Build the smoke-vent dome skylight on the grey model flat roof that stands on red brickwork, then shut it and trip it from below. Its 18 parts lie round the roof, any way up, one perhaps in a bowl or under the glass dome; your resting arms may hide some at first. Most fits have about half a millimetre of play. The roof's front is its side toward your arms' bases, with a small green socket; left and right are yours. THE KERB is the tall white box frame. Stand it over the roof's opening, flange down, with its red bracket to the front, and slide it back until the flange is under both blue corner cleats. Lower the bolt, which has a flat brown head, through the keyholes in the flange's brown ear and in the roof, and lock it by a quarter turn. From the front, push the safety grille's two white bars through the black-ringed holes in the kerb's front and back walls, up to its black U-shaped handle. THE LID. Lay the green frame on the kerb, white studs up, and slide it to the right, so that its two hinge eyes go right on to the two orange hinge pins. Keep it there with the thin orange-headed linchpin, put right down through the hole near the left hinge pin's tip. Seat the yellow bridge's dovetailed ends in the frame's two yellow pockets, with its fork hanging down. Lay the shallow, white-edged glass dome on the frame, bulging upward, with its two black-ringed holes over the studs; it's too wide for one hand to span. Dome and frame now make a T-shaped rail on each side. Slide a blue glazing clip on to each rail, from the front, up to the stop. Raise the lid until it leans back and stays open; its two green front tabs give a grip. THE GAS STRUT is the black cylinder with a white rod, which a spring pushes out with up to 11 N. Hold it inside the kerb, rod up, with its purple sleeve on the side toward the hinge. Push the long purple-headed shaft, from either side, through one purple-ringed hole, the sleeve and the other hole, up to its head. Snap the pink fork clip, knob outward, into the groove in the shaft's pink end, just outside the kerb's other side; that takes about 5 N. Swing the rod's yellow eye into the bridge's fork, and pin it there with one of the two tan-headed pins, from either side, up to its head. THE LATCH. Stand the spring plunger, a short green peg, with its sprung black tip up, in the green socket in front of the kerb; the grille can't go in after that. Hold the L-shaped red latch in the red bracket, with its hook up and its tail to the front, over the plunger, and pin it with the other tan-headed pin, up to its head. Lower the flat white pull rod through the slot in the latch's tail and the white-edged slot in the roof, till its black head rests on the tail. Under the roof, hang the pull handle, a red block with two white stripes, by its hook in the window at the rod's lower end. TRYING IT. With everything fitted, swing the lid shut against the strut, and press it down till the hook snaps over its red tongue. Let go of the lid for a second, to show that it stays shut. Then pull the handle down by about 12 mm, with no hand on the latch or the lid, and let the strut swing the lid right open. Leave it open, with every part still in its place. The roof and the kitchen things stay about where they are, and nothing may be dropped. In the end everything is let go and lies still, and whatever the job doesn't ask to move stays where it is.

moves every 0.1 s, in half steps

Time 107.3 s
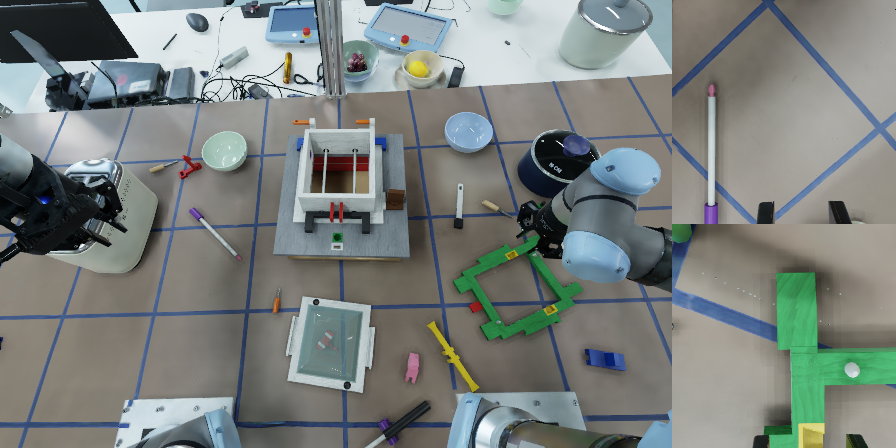C566 R604683313503600502539501408038 L399618297500600500437500423028

R512590499
R507574499
R504562497
R502544496
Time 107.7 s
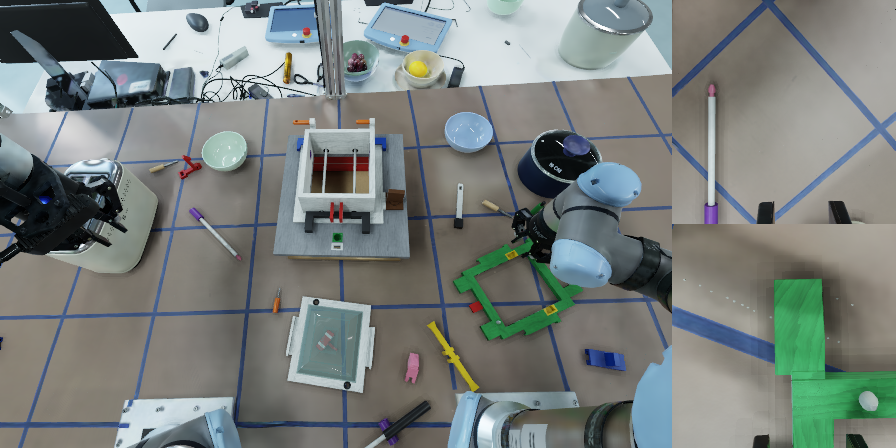C566 R605693313503600502539501408038 L399618297500600500437500423028

R500528496
R500518496
R500510496
R500506496
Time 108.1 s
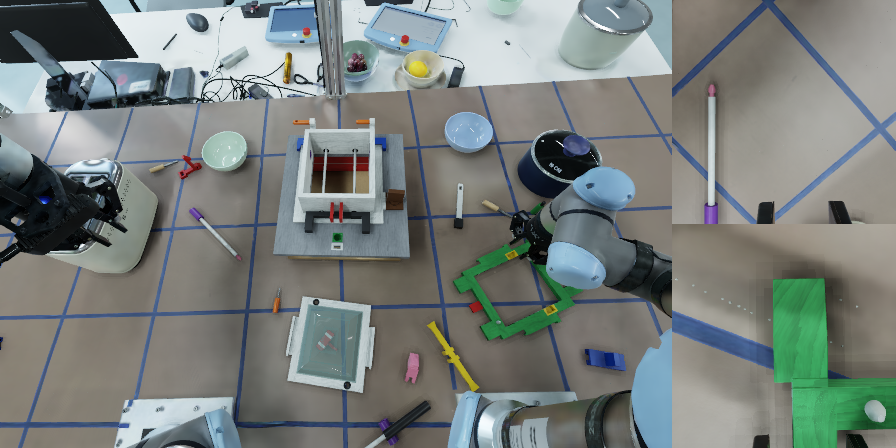C566 R605695313503600502539501408038 L399618297500600500437500423028

R500504496
R499504497
R499502497
hold
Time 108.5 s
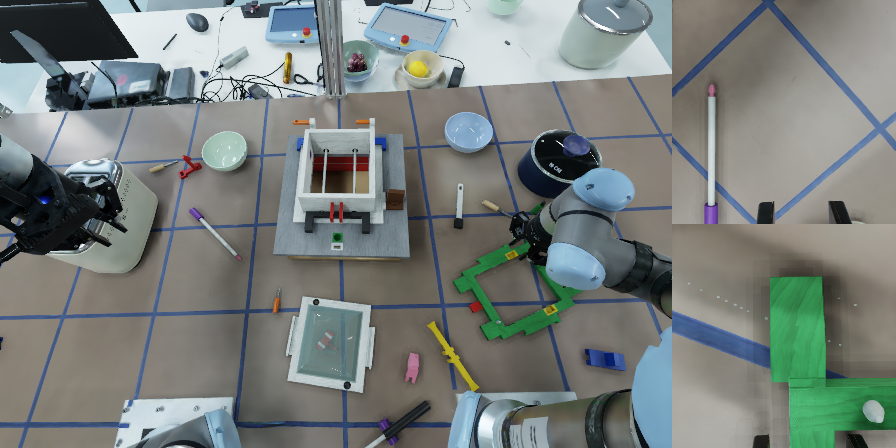C566 R605696313502600502539501408038 L399618297500600500437500423028

hold
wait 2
R500498500500500500462
R500498500500500500462
R500498500500500500462
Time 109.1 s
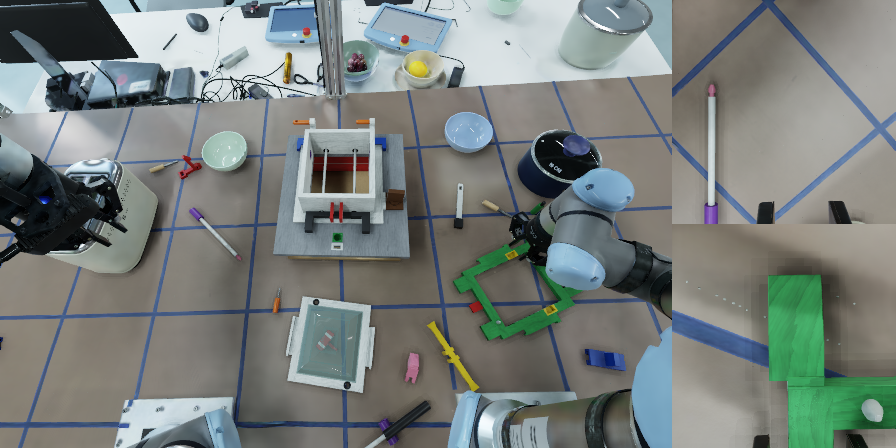C566 R605696313502600502539501408031 L399618297500600500437500423028

hold
R499498502500500500476
R499498502500500500480
R499498502500500500480
R501498503501500498480
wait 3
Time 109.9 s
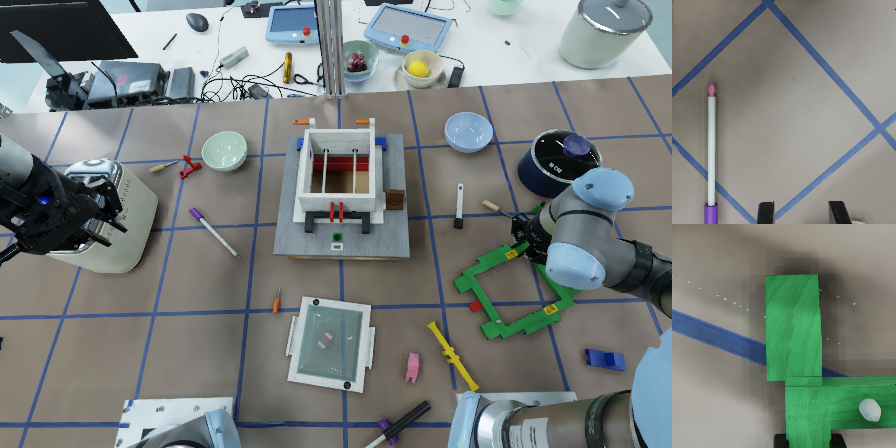C566 R605695313503600502539501408020 L399618297500600500437500423028

hold
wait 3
R499484497
R499466497
R499440497
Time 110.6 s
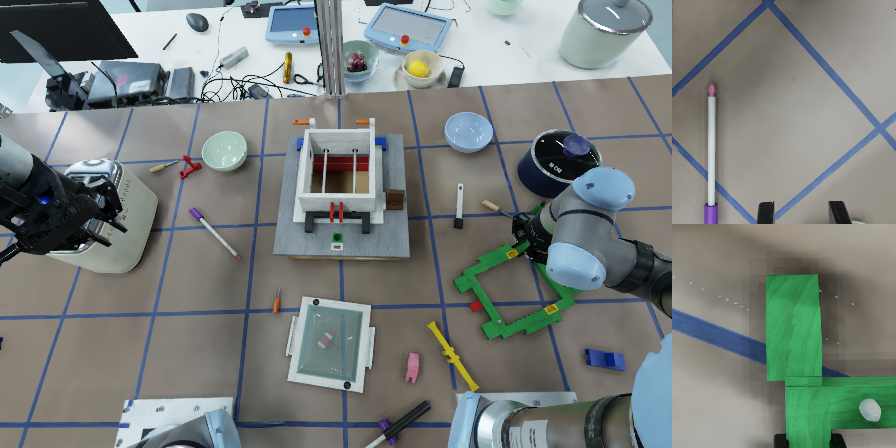C566 R605694313503600502539501408020 L399618297500600500437500423028

R500418500
R499394502
R499378502
R496352509499498502490
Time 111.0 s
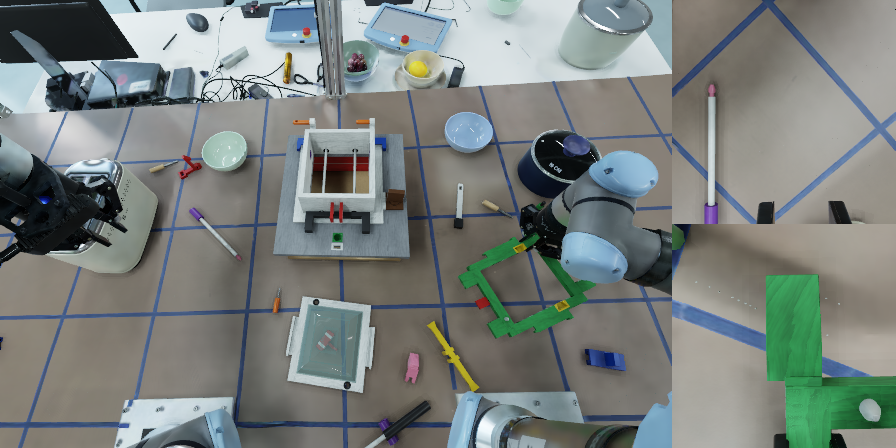C566 R605682313503600502539500408020 L399618297500600500437500423028

R492330516499496502490
R478316543499488502490
R465306565499482502490
R445318600499474502490
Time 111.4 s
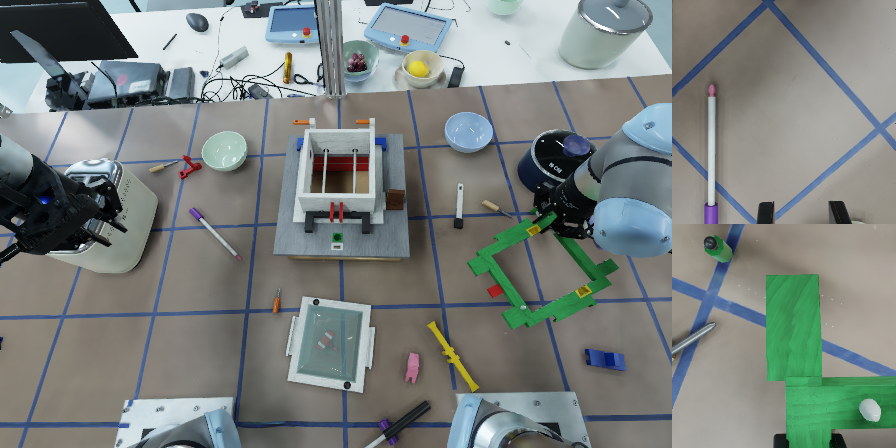C566 R604664316503600502541500409020 L399618297500600500437500423028

R428332626499468502490
R408350645500462500490
R393368655497460501490
R374384657497458501490
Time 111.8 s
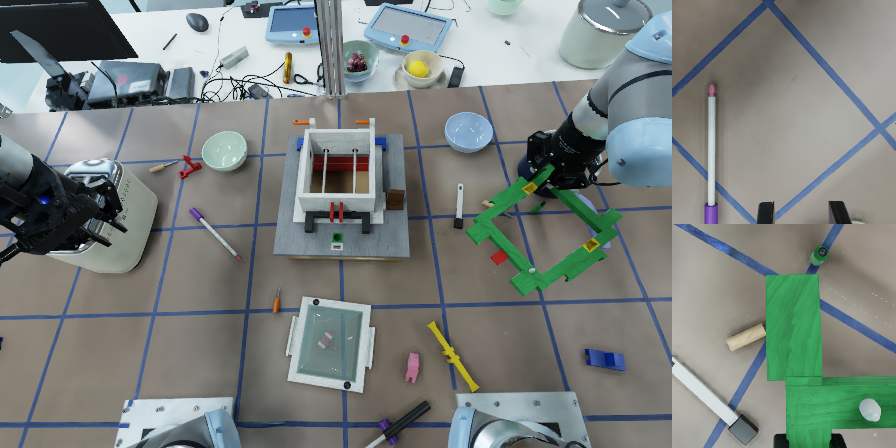C566 R594642334502600502555500416020 L399618297500600500437500423028

R361394656497456501490
R344406650497456501490
R332416643497456501490
R319426632497456501490
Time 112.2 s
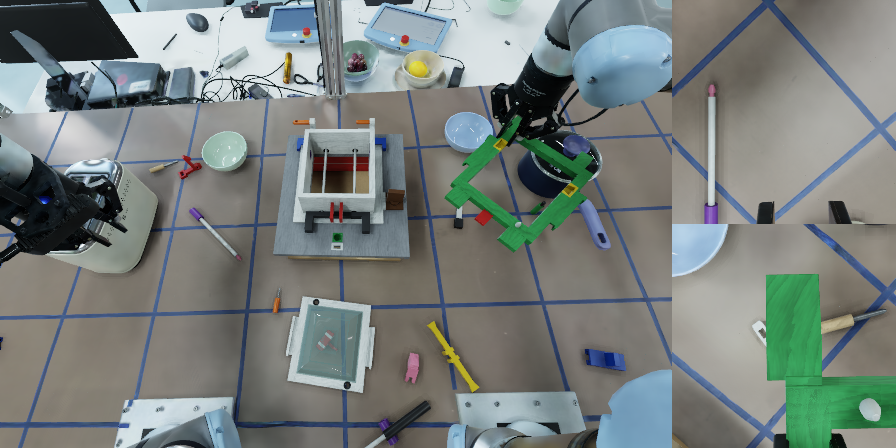C566 R576630353501600501569500428020 L399618297500600500437500423028

R310434623497454501490
R299442609500454500490
R292450597500454500490
R281460581500456500490
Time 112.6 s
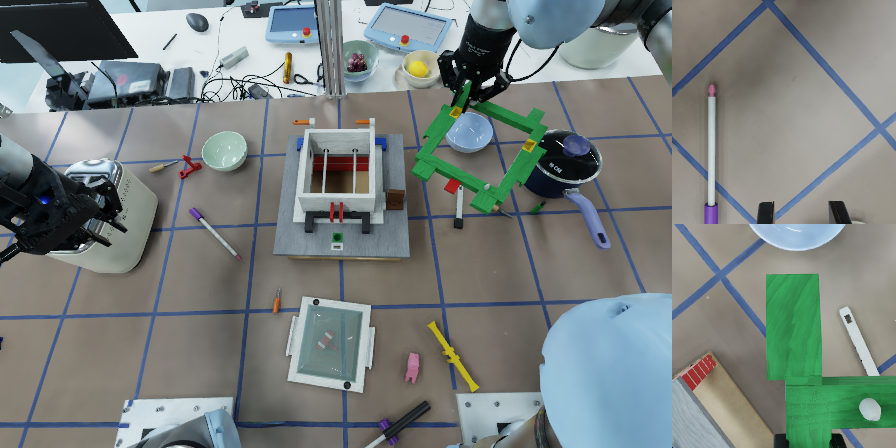C566 R553623367501600501582500442020 L399618297500600500437500423028

R276468568497456501490
R271476552497456501490
R267484537497456501490
R263494520497456501490
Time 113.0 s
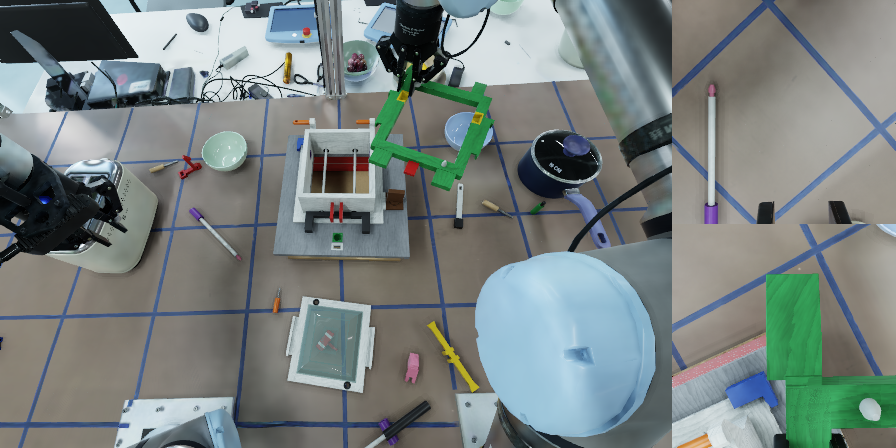C566 R525619374501600501591500458020 L399618297500600500437500423028

R263500507497458501490
R263510489498458499490
R264516476498458499490
R277526462498460499490
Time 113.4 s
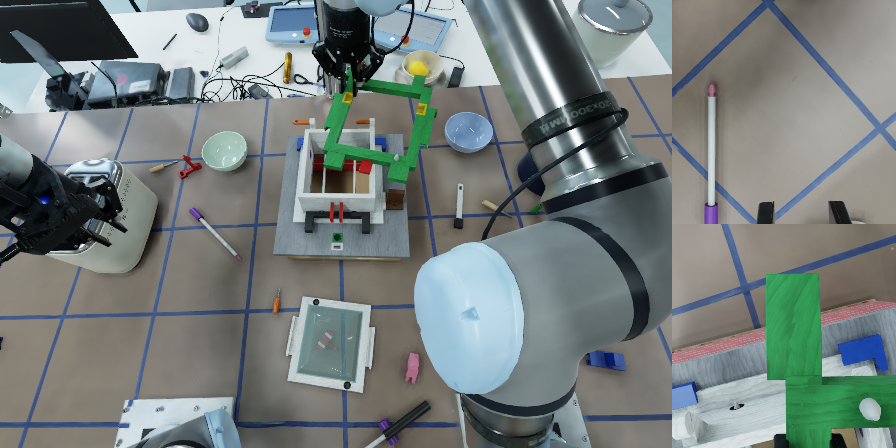C566 R497620374500600500597500474020 L399618297500600500437500423028

R288534452498462499490
R315538447497466501490
R337540446499470502490
R370544453499476502490
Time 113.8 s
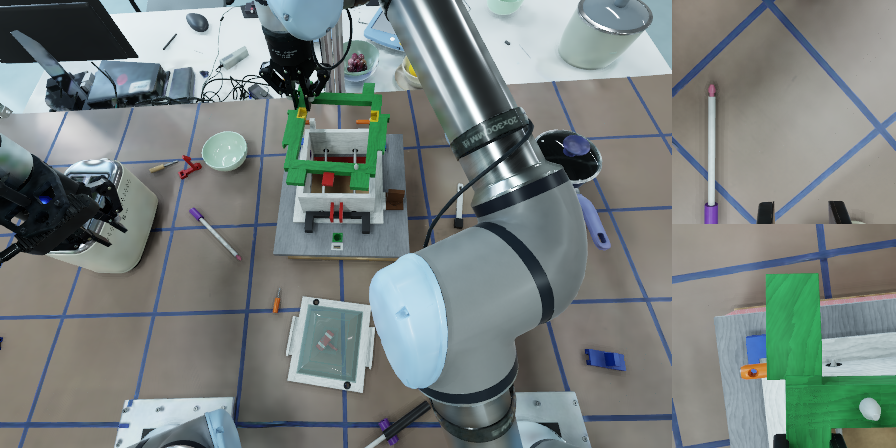C566 R474623368500600500599500489020 L399618297500600500437500423028

R396548458500480500490
R429556472500486500490
R457562482500492500490
R478564490
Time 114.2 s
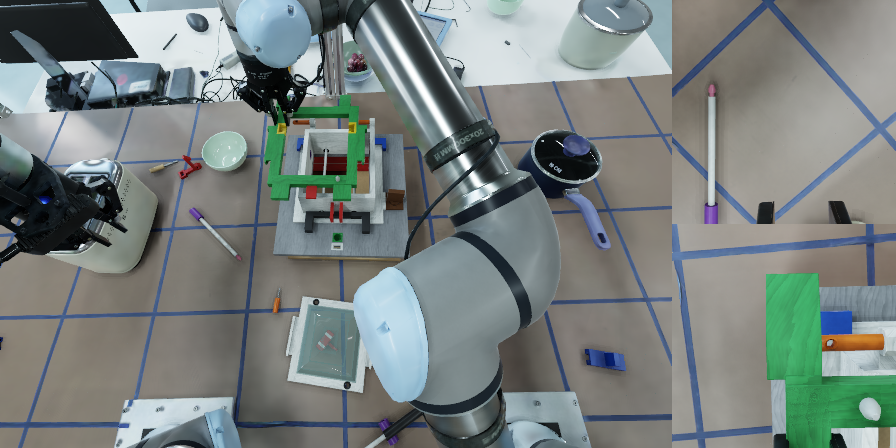C566 R464630365500600500600500495020 L399618297500600500437500423028

R489558495
R495538496
R499526497
R501514498
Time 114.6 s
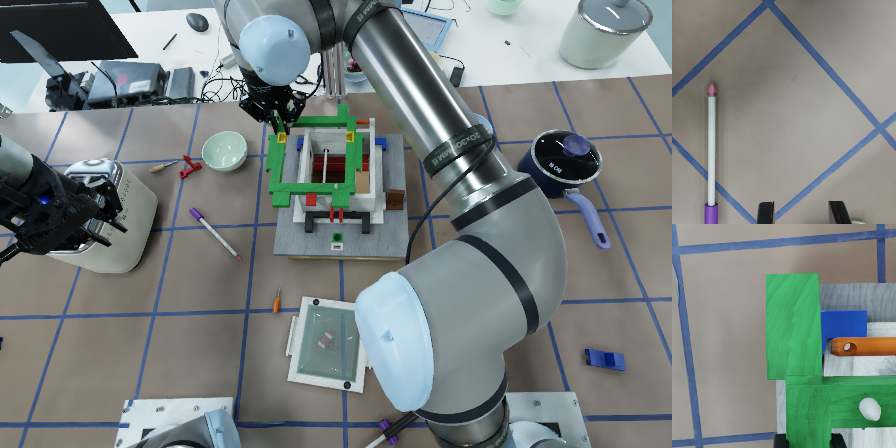C566 R463635364500600500600500495020 L399618297500600500437500423028

R501506498
hold
hold
hold
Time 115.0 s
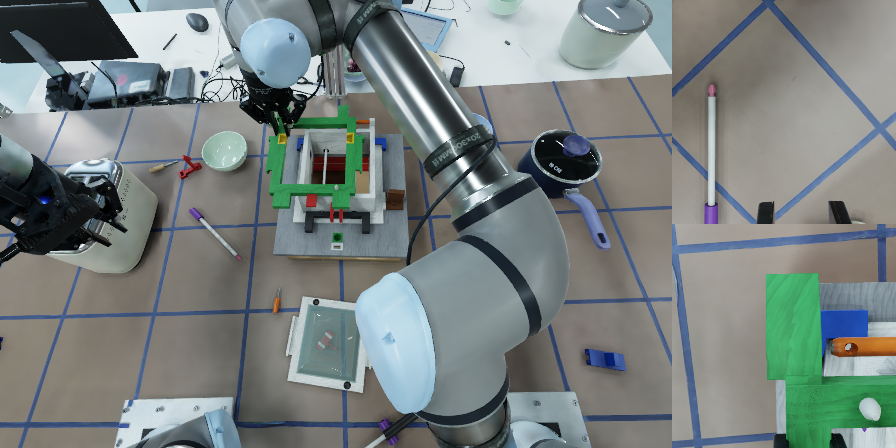C566 R463636364500600500600500496020 L399618297500600500437500423028

hold
R500510500496500503490
R503522499494502504490
R503522499494502504490
R504518502496502505490
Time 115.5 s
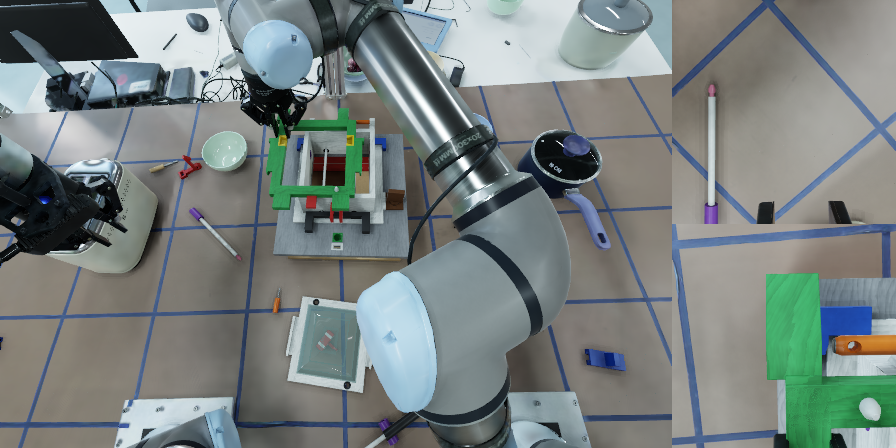C566 R463637364499600498600501495020 L399618297500600500437500423028

R502512501
R502506501
hold
hold
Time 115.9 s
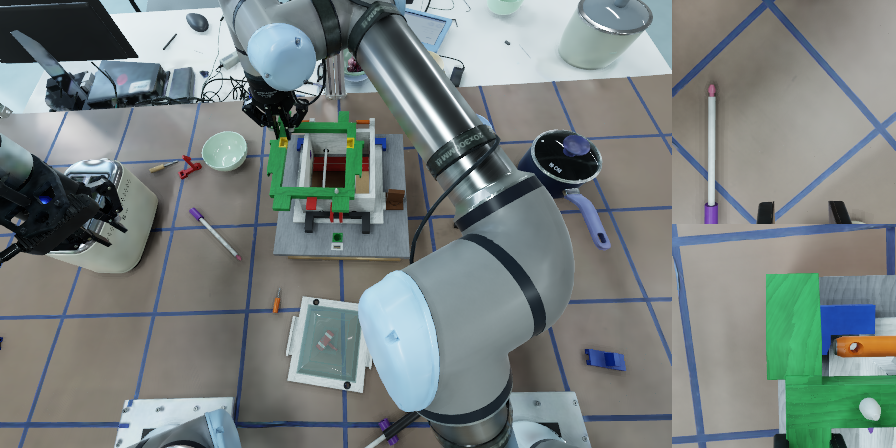C566 R463639364498600497600502495020 L399618297500600500437500423028

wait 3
R499502502
R499504502
R499506502
R499508502
R500508500
R500512500
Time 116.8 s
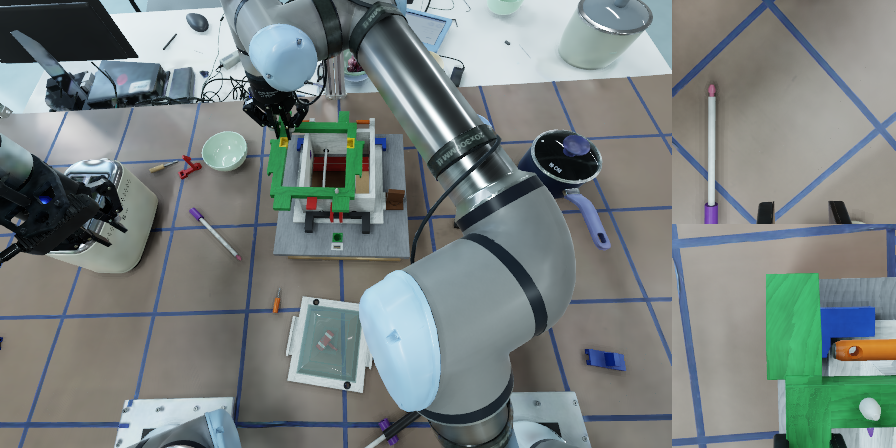C566 R463639364497600497600502495020 L399618297500600500437500423028

R500512500
R500510500
R500510500
R500500500
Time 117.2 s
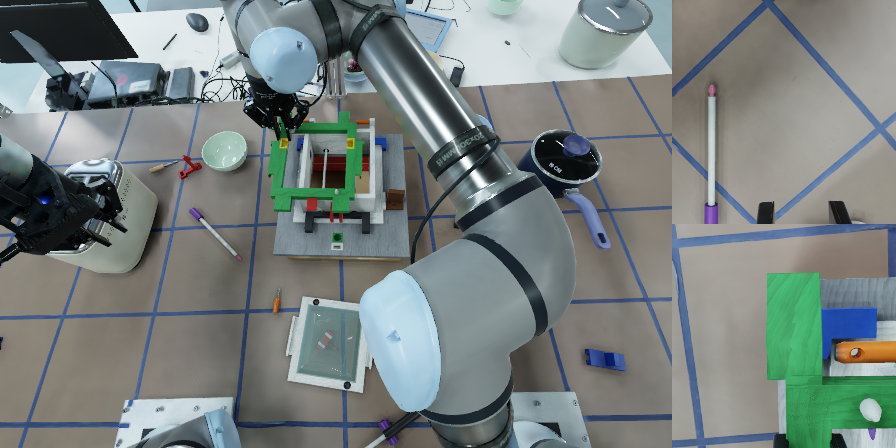C566 R463640364497600497600502495020 L399618297500600500437500423028

hold
R500498500
R501496498
hold
hold
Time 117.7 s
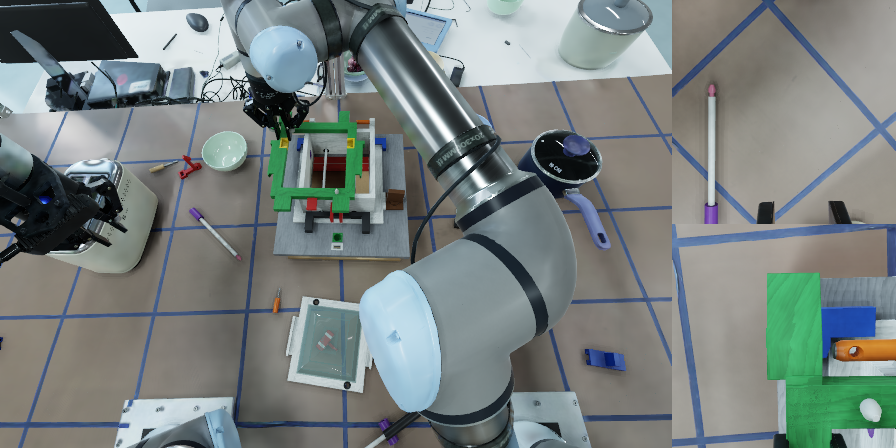C566 R463639364498600497600502495020 L399618297500600500437500423028

hold
hold
R502500501
R504500500
R504500500
R504500500
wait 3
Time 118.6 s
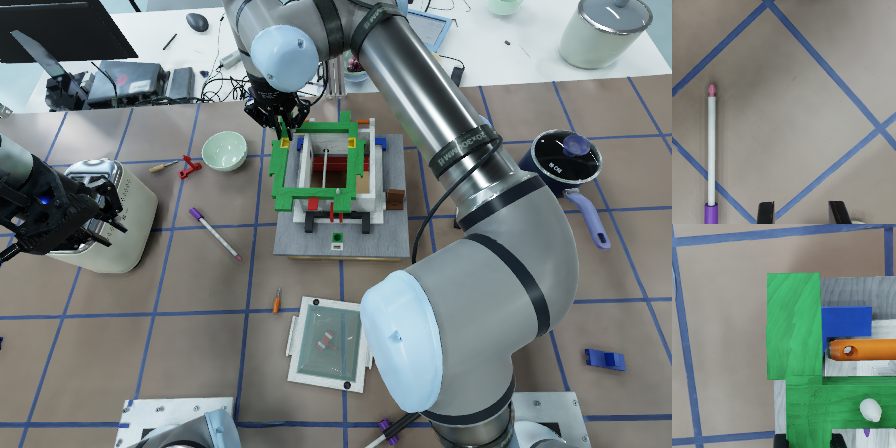C566 R464639364498600497600502495020 L399618297500600500437500423028

hold
R502500501500498500490
R504500502
R506500501
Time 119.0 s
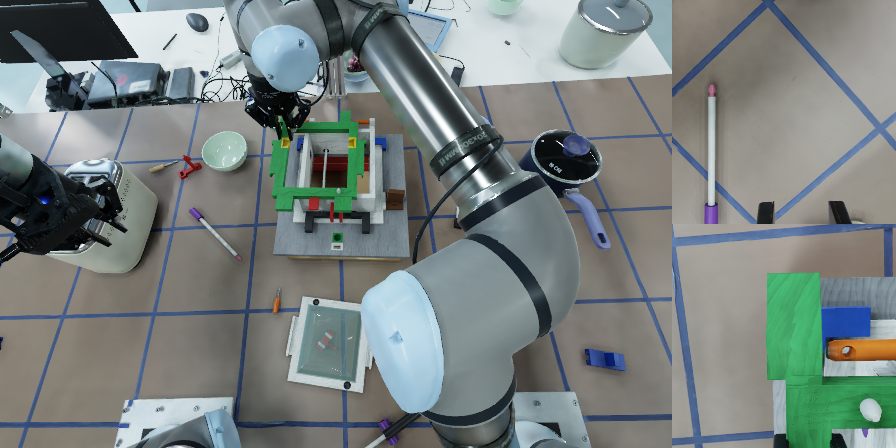C566 R464639364498600497600502495020 L399618297500600500437500423028

R506500501
R507500499
R507500499
R504500500
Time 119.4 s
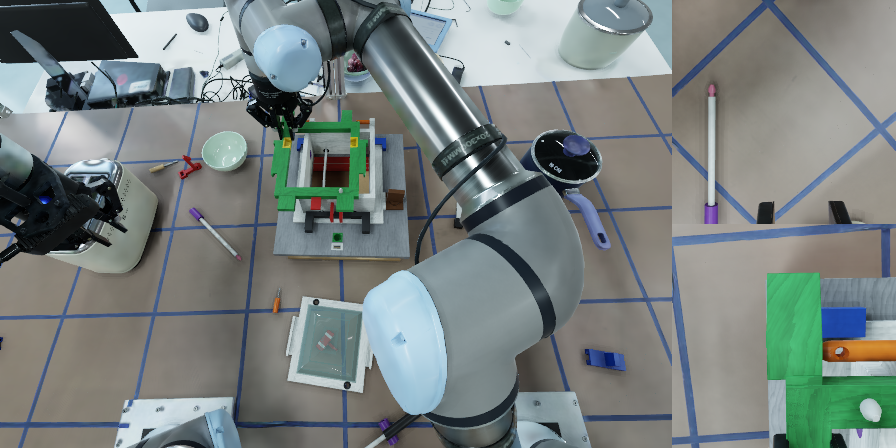C566 R465639364498600497600502496020 L399618297500600500437500423028

R506500501
R506500501
R506500501
R509500500
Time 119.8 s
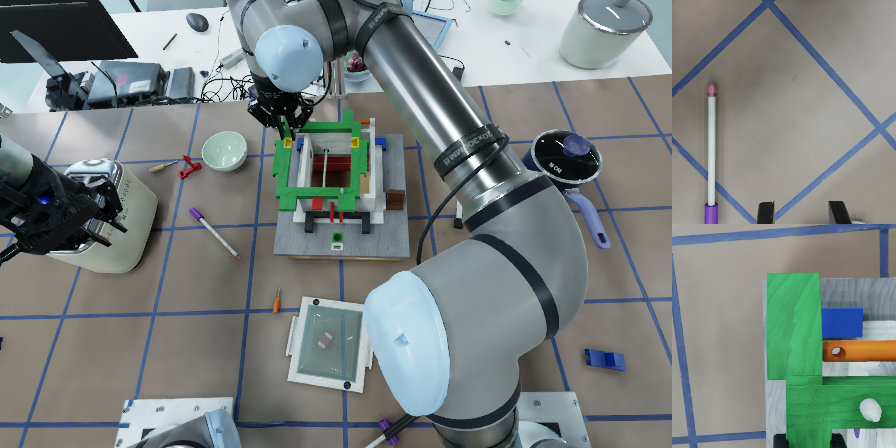C566 R466639364498600497600502496020 L399618297500600500437500423028

R509500500
R509500500
R508498502
R508498502
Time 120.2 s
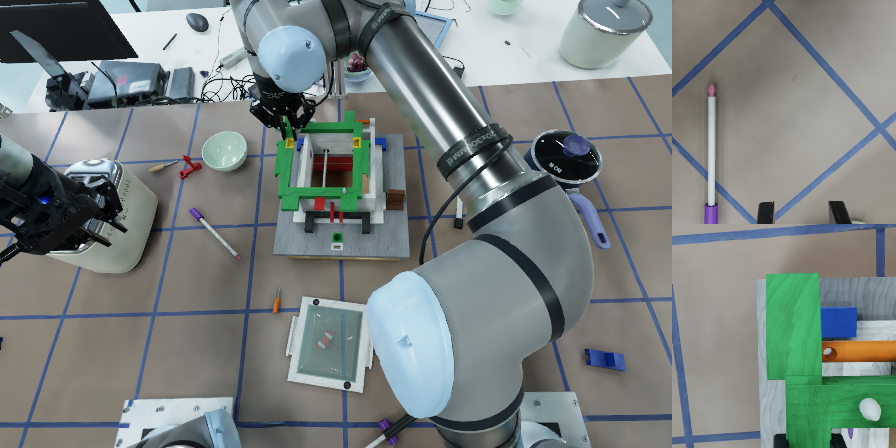C566 R467639364498600497600502496020 L399618297500600500437500423028

R508498502
R508498502
R508498502
R509498500
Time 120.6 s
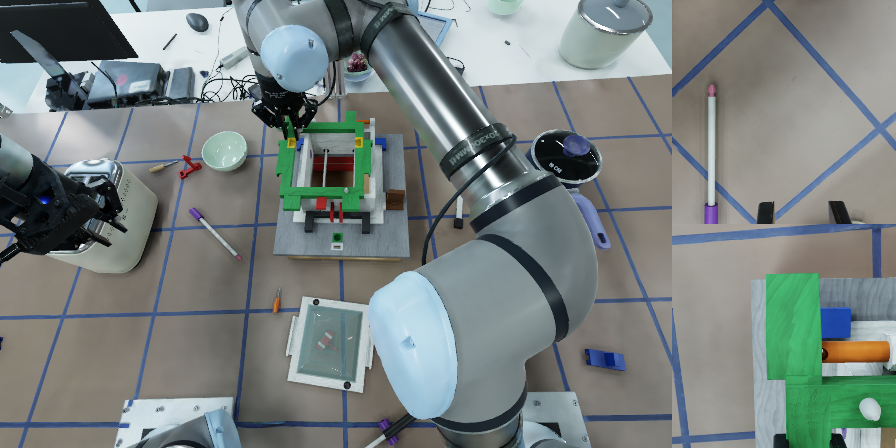C566 R468639364498600497600502496020 L399618297500600500437500423028

R506498501
R504500500
hold
hold
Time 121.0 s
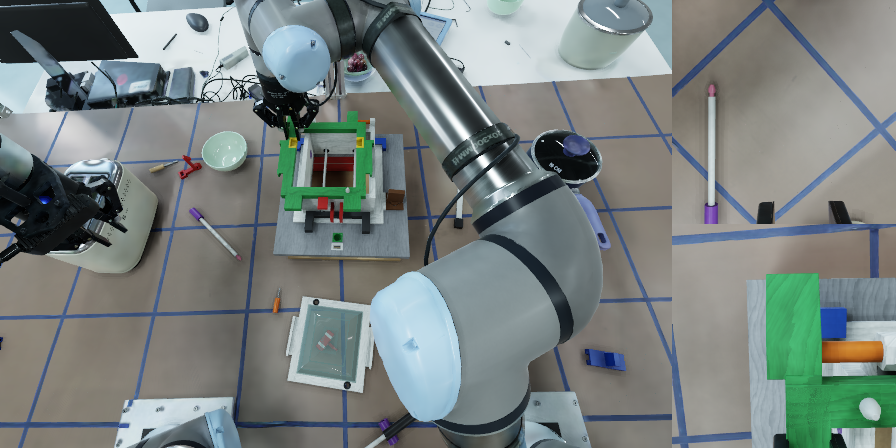C566 R468639364498600497600502496020 L399618297500600500437500423028

hold
hold
R502498501500498500514
R499498502500498500507
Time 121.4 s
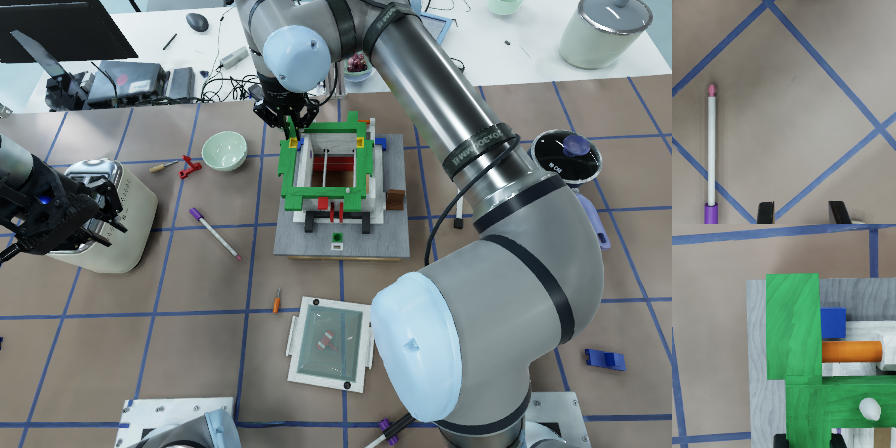C566 R468639364498600497600502496020 L399618297500600500437500423028

R500498500500498500507
R500498500500500500507
hold
hold
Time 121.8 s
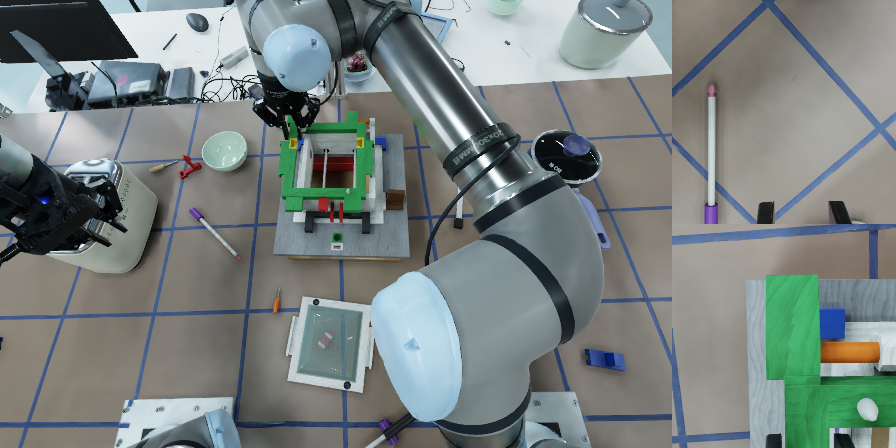C566 R469639364498600497600502496027 L399618297500600500437500423028

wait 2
R511502501
R524502500
R533502500
R540502499
